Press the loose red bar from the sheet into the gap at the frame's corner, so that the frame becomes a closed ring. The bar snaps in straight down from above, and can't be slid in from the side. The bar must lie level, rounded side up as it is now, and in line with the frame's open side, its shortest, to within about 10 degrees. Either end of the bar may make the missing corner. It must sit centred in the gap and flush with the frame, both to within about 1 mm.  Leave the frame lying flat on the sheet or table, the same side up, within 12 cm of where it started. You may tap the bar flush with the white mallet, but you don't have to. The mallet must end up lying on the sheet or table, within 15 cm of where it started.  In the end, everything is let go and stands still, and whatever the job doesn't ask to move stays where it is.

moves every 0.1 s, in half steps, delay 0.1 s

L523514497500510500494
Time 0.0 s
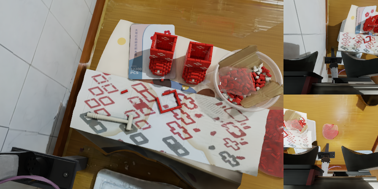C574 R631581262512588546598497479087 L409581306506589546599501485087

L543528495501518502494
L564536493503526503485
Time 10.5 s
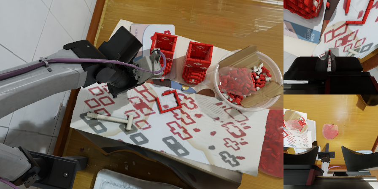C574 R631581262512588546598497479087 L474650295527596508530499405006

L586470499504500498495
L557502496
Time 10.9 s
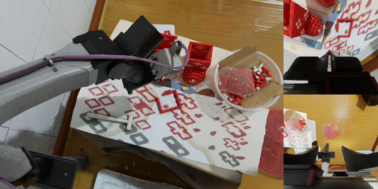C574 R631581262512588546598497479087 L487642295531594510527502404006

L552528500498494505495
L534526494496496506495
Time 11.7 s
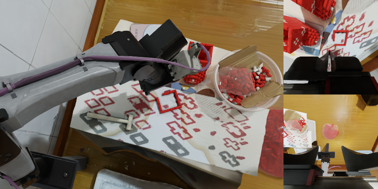C574 R631581262512588546598497479087 L498644295530595510528501404006

L520530496498498505495
L520532496498498505495
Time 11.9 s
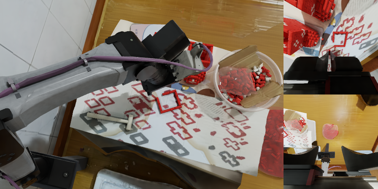C574 R631581262512588546598497479087 L499644295530595510528501404006

L513530495498498505495
L507530497498496505495
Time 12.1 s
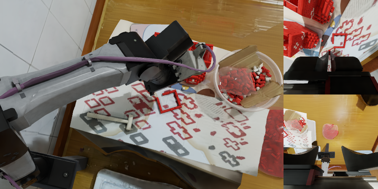C574 R631581262512588546598497479087 L501645295531595510527502404006

L504526498498496505495
L504526498498496505495
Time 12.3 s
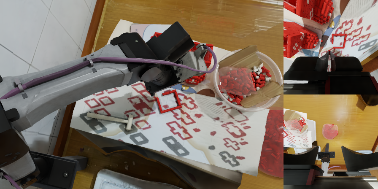C574 R631581262512588546598497479087 L501645294530595510527502404006

L504526498498496505495
L504528498498496505495
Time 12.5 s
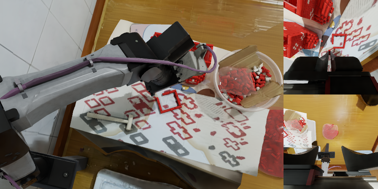C574 R631581262512588546598497479087 L501645295530595510528502404006

L501524497498498505495
L502512499
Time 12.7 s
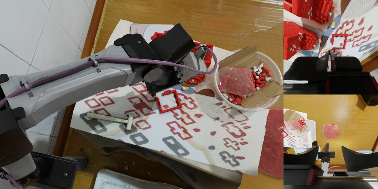C574 R631581262512588546598497479087 L501647294528595510528501404006

L503502501
L503498503
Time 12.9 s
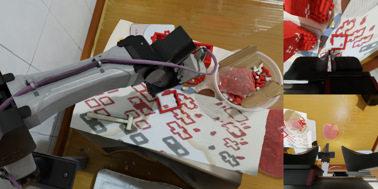C574 R631581262512588546598497479087 L501648294528596509529501404006

hold
hold
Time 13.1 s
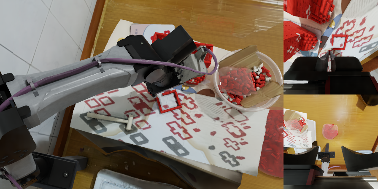C574 R631581262512588546598497479087 L501648294528596510529501404006

hold
L503506497
L503510492501500497495
L503514490
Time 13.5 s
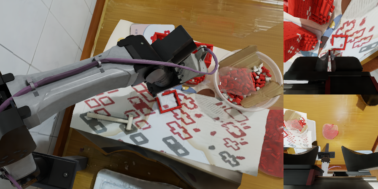C574 R631581262512588546598497479087 L502648295529595510529502404006

L494522485500500500495
L485528480
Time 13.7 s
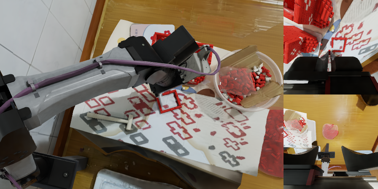C574 R631581262512588546598497479087 L504648295532594512529502404006

L481530480499500503495
L482520483
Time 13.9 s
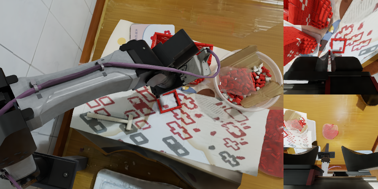C574 R631581262512588546598497479087 L504650294532594512528503404006

L479512487
L483504490
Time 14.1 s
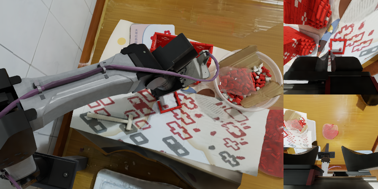C574 R631581262512588546598497479087 L504651293532594512528503404006

L483502490
L483502490
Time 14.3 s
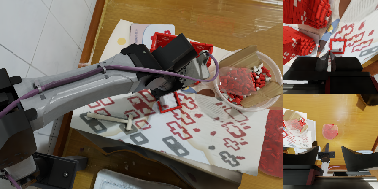C574 R631581262512588546598497479087 L504652293532594512528502404006

L483502490
L488496492
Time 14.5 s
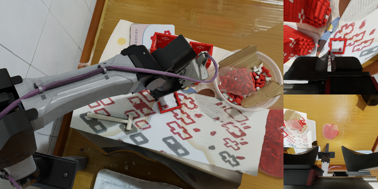C574 R631581262512588546598497479087 L503653293531594511528502404006

L495488498
L500484500
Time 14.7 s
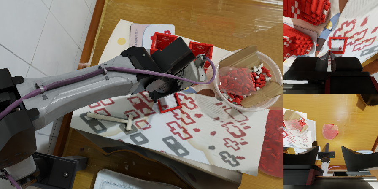C574 R631581262512588546598497479087 L502654292530595510528502404006

L501486502
L500494500
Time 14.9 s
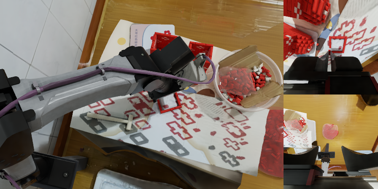C574 R631581262512588546598497479087 L502652292531594511528502404006

hold
hold
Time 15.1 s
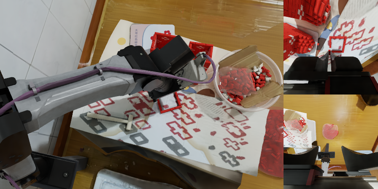C574 R631581262512588546598497479087 L502652292531594512528502404006

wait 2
L497508499499500503495
L497514497
L497516497497500503495
L497522497496500506495
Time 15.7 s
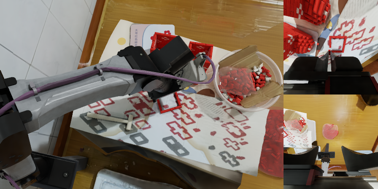C574 R631581262512588546598497479087 L502652292531594511528502404006

L497524497496500506495
L497528497496500506495
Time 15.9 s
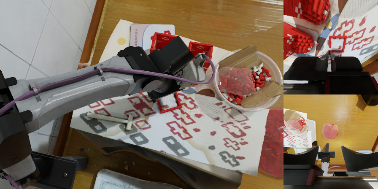C574 R631581262512588546598497479087 L502652292531594511528502404006

L494534496495500509495
L494538496493500509495
L491542495493500509495
L491546495494500511495
L489548494492500512495
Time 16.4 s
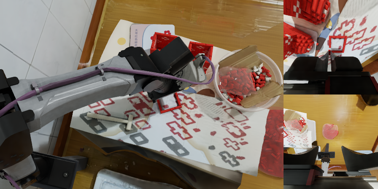C574 R631581262512588546598497479087 L502653292530595511528502404006

L489548494492500512495
L489550494492500512495
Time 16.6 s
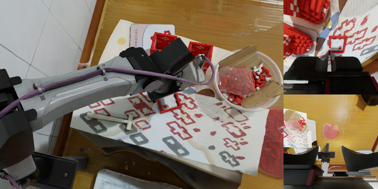C574 R631581262512588546598497479087 L501654292529595510528502404006

L489548494492500512495
L489548494494500511495
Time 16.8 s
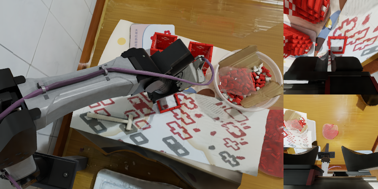C574 R631581262512588546598497479087 L501655291528595510528501404006

L489550494492500512495
L486556493493500514495
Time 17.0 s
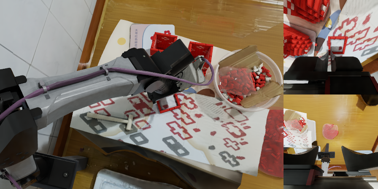C574 R631581262512588546598497479087 L501655291528595510528501404006

L500500500500500500495
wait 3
L500504500500500500514
L500502500500500500511
L497504499500500500508
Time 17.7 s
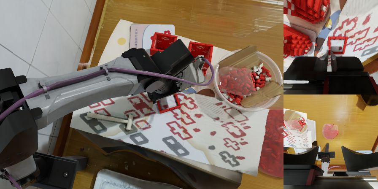C574 R631581262512588546598497479087 L501655292528595510528501404013

L497504499
hold
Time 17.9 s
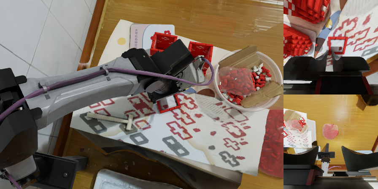C574 R631581262512588546598497479087 L501656292529595510528502404017

hold
L503486501501500497500
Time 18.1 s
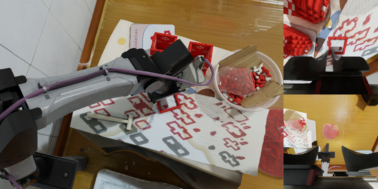C574 R631581262512588546598497479087 L501655292529595510528502404017

L505468502504500494500
L505472502502500495500
L503480503
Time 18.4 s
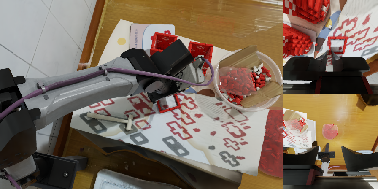C574 R631581262512588546598497479087 L501655292529595510528502404017

L503488501
L503492501
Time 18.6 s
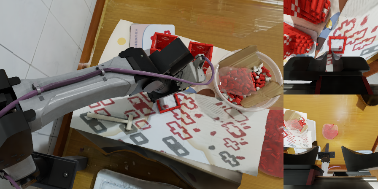C574 R631581262512588546598497479087 L501654292530595511528502404017

L503492501
L503492501
L503492501
L503490501
L503490503
L503490501
L504492500
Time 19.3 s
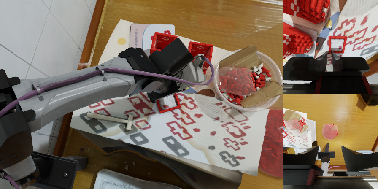C574 R631581262512588546598497479087 L501653292530595511529502404017

L503494501
L503496501
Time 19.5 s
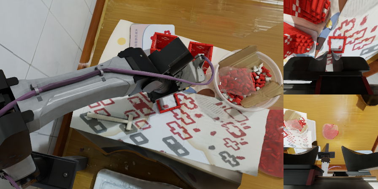C574 R631581262512588546598497479087 L501653292530595511529502404017

L503498501
L503498501
L503498501
L504498500
L504498500
L503496501
L503498501
L503498503
L503498503
L503496503
L503498501
hold
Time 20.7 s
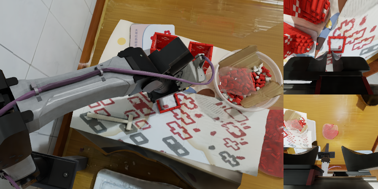C574 R631581262512588546598497479087 L502653292531595511528502404017

hold
hold
L500500500501500502484
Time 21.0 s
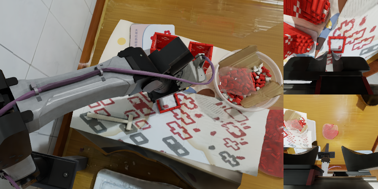C574 R631581262512588546598497479087 L502653292531594511528502404017

L502500499501500502484
L501500502500500500495
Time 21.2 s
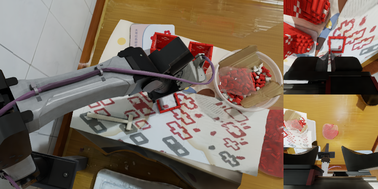C574 R631581262512588546598497479087 L502652292531594511528502404003

hold
L498504501
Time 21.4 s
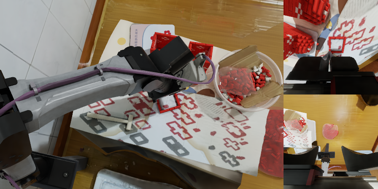C574 R631581262512588546598497479087 L502652292531594511528502404000

L499504498
L497510499
L495516498500500504500
L495518498
L495524498498500505500
L492530497497500508500
L491534495497500508500
L490538496495500509500
L489544494494500511500
L489548494494500511500
L489550494494500511500
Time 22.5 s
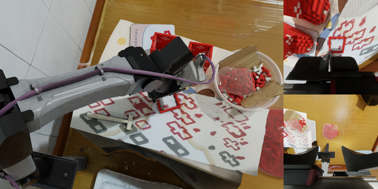C574 R631581262512588546598497479087 L502653292530595511528502404000

L489548494494500511500
L488548492494500511500
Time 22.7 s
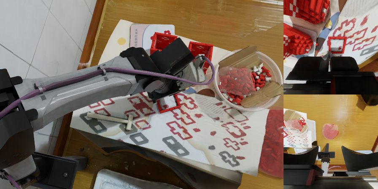C574 R631581262512588546598497479087 L501654292530595510528501404000

L486552493492500512500
L485556491493500514500
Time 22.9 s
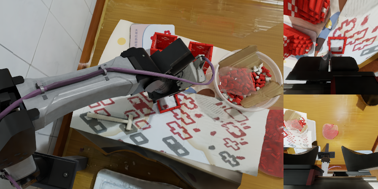C574 R631581262512588546598497479087 L501655292529595510528501404000

L485552491492500512500
L484556492493500514500
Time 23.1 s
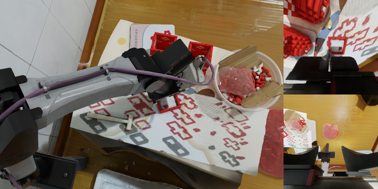C574 R631581262512588546598497479087 L501655291529595510528501404000

L483562490491500515500
L480564489491500515500
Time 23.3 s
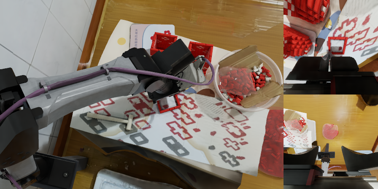C574 R631581262512588546598497479087 L501656291528595509528501404000

L479568487491500515500
L477574486490500517500
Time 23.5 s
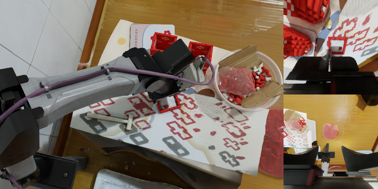C574 R631581262512588546598497479087 L501656291528596509528501404000

L477578486490500517500
L500500500500500500500
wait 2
L500504500
L500504500
L503492501501500497517
L503480503502500495517
L509460505505500491518
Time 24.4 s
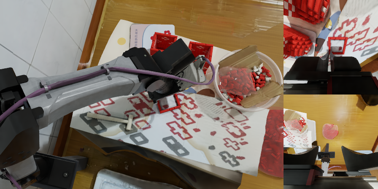C574 R631581262512588546598497479087 L501655292528595509528501404010

L511440506509500485506
L514416507512500482516
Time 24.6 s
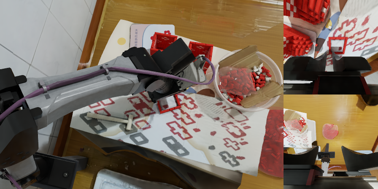C574 R631581262512588546598497479087 L502654292529595510528501404021

L514404507513500479513
L509434505509500485508
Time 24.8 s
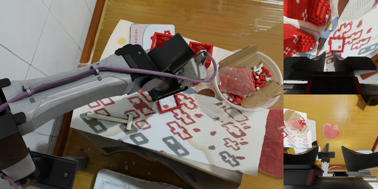C574 R631581262512588546598497479087 L503647293534593513529503404031

L503464503505500491500
L500488500
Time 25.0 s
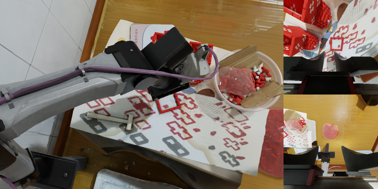C574 R631581262512588546598497479087 L504642293538591516529504404035

L500494500
L500494500
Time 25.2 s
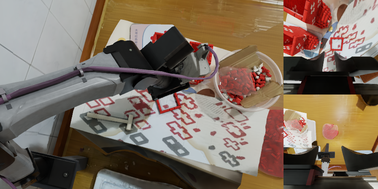C574 R631581262512588546598497479087 L504642293539591516529504404035

L500494500
L500494500
L500496500
L500496500
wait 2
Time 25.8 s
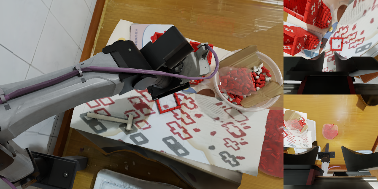C574 R631581262512588546598497479087 L504641293539591516529505404035

hold
hold
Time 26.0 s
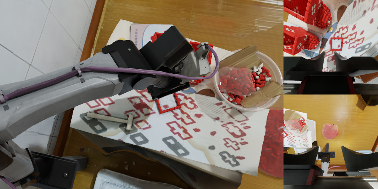C574 R631581262512588546598497479087 L504641293539591516529505404035

hold
hold
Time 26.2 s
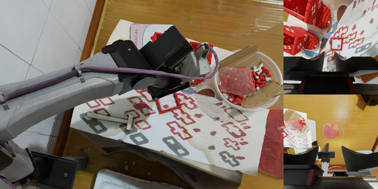C574 R631581262512588546598497479087 L504641293539591516529505404035

hold
hold
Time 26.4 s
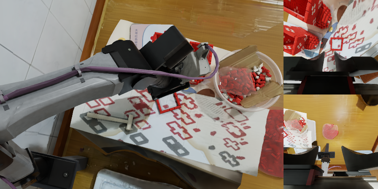C574 R631581262512588546598497479087 L504641293539591516529505404035

hold
hold
